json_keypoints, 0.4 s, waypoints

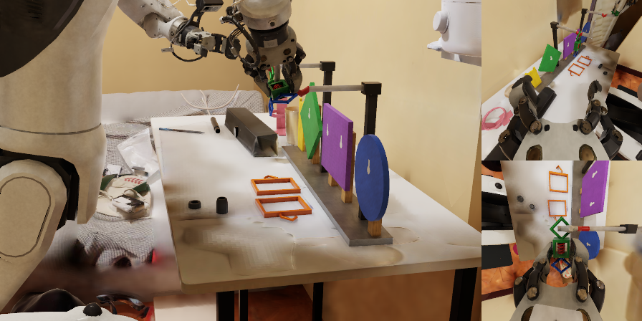R 376 -151 275, 21 54 -81, 96 3 27, 32. L 323 399 273, 61 -76 -23, -78 -63 2, 99. Camera 215 -1115 445, 10 95 -29, 99 -10 0
{"right": {"points": [350.7, -216.1, 372.5, 351.3, -152.1, 267.8, 401.4, -150.8, 281.8]}, "left": {"points": [249.9, 489.7, 300.8, 276.8, 361.2, 274.5, 369.2, 435.8, 272.5]}}

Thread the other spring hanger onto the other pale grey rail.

{"right": {"points": [344.9, -215.3, 364.7, 365.0, -150.9, 265.0, 384.0, -150.4, 271.2]}, "left": {"points": [249.9, 489.8, 300.7, 276.3, 360.9, 274.5, 369.7, 436.4, 272.5]}}
